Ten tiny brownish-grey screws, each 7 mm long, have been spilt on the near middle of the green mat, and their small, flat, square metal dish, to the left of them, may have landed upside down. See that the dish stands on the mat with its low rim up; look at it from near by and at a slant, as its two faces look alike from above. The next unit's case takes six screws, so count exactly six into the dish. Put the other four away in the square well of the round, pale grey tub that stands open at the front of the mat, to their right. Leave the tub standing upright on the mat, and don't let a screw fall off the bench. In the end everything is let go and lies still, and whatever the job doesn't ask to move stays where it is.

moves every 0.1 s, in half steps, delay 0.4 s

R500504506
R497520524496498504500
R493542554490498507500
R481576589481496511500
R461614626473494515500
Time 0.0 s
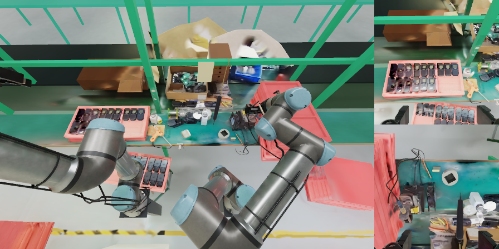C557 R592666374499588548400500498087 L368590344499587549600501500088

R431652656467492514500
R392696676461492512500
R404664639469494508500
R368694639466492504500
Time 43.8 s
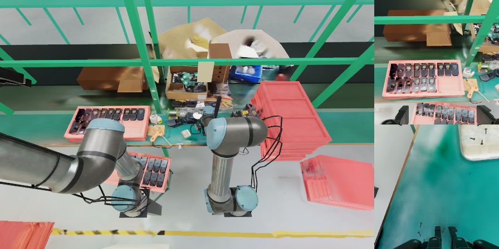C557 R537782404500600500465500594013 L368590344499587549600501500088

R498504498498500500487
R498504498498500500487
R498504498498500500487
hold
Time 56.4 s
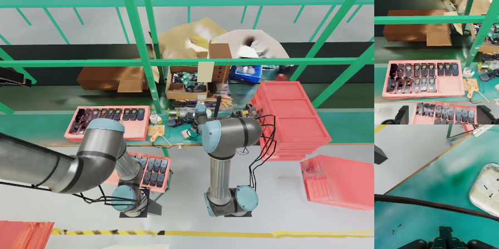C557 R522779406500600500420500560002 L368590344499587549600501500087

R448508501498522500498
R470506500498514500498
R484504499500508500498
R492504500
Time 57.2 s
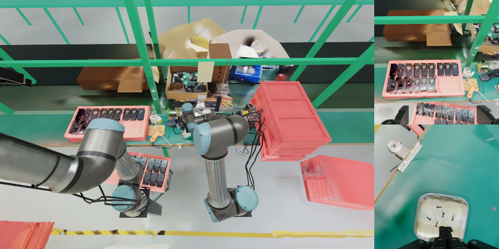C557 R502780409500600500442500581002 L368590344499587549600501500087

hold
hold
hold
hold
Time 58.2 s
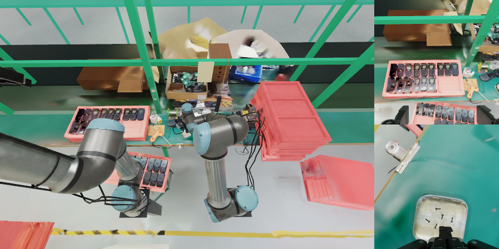C557 R502781409500600500442500582002 L368590344499587549600501500087

R500494500
R500494500
hold
hold
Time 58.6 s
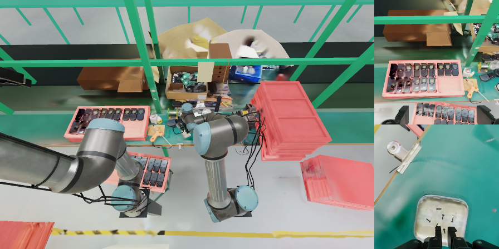C557 R502781408500600500442500582012 L368590344499587549600501500087

hold
hold
hold
hold
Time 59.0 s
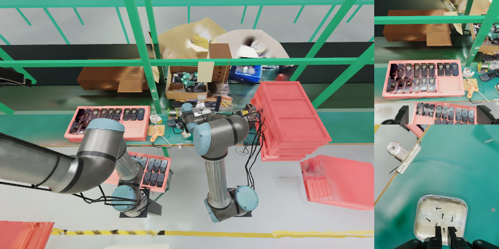C557 R502780408500600500442500582012 L368590344499587549600501500087

R544500496500508500500
R639498478500530500500
R725496453500550500500
R703496455500546500500
R691496447500544500500
R627498459500530500500
R580498472500518500500
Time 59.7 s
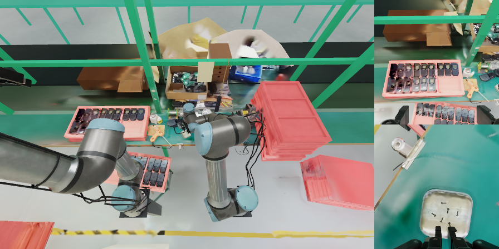C557 R508780407500600500446500584012 L368590344499587549600501500087

R543500484500510500500
R522500493
R510500497
R506500500
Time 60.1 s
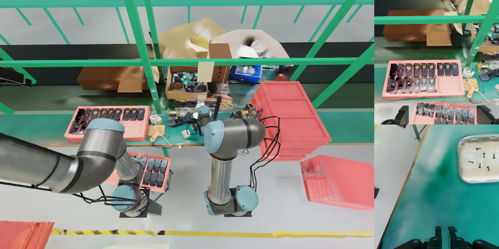C557 R531779402500600500462500592012 L368590344499587549600501500087

hold
hold
hold
hold
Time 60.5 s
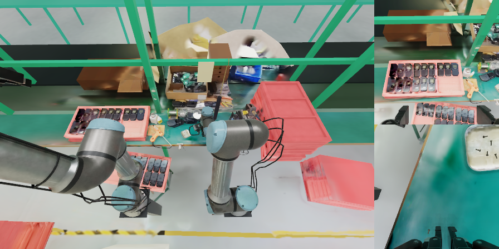C557 R535779400500600500465500594012 L368590344499587549600501500087

hold
R501504490
R501510478
R504514468
R506514462
R506516468
R505516476
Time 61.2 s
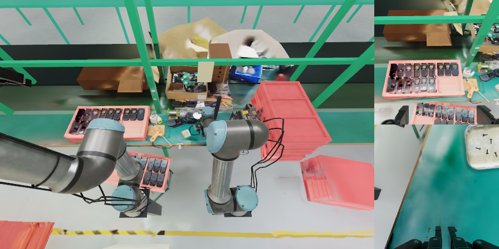C557 R535779400500600500465500594012 L368590344499587549600501500087

R503514484
R503512490
R500510494
R500510496
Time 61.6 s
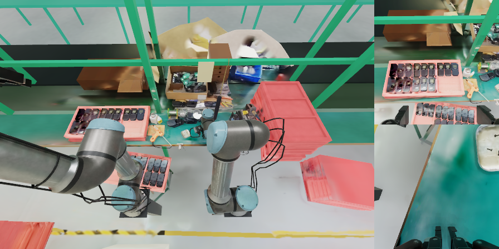C557 R536781396500600500465500594012 L368590344499587549600501500087

R500508496
R500506496
R500504496500500500488
R500504496500500500488
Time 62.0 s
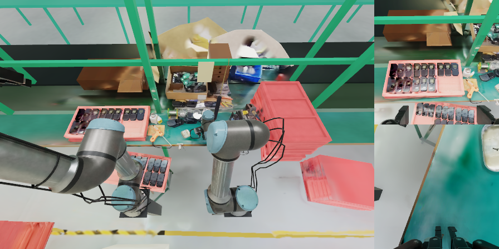C557 R536782395500600500465500594012 L368590344499587549600501500087

R500504498500500500488
hold
hold
hold
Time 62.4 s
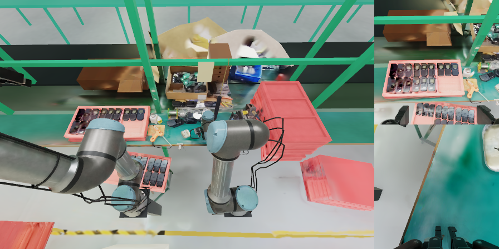C557 R536783395500600500465500594012 L368590344499587549600501500087

R502494500
R502488500
R508476500
R512466503
R516458505
R518454507
R520450507
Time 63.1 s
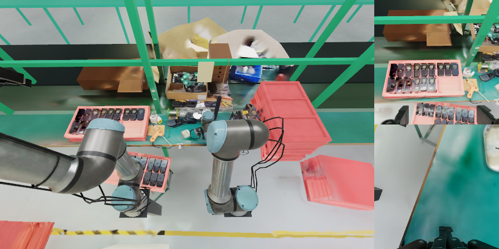C557 R536783395500600500465500594002 L368590344499587549600501500087

R516458507
R512468505
R508478504
R504486504
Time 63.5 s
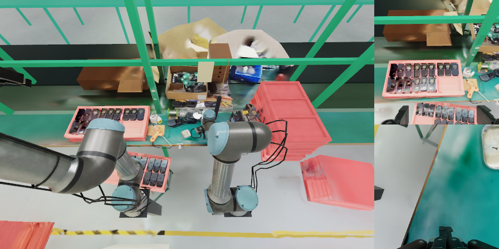C557 R538779395500600500465500594002 L368590344499587549600501500087

R502490504
R502494504
R500496504
hold
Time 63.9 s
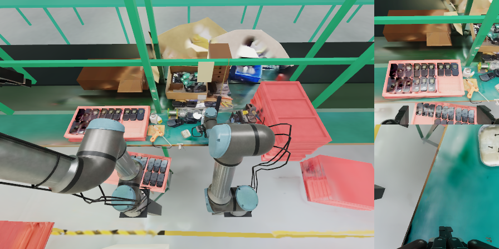C557 R539775395500600500465500594002 L368590344499587549600501500087

hold
hold
hold
hold
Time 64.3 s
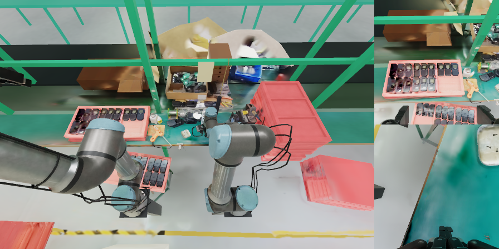C557 R539774395500600500465500594002 L368590344499587549600501500087

R506500500498498500498
R522498505500492500498
R545496513498484500498
R573494520500472500498
R599490528500464500498
R620488531500456500498
R637488530500450500498
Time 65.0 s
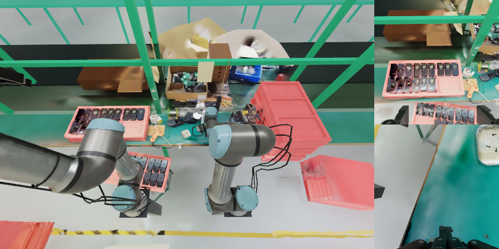C557 R540774396500600500464500593002 L368590344499587549600501500087

R643486526500448500498
R643486520500448500498
R633488516500452500498
R616488511500458500498
